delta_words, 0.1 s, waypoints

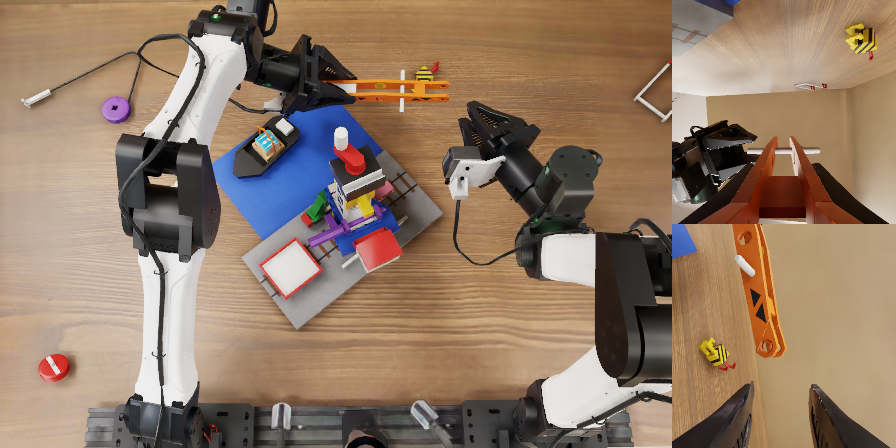R 188 733 402, -51 13 85, 16 -96 24, 32. L 9 755 463, 91 42 -4, 6 -3 100, 27. Camera 890, -1 95 31, 100 1 0

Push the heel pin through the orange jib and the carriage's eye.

R left 34 down 14 near 18 tipaway 8 ccw 6 tipright 7 open 1 L near 1 tipaway 1 close 27
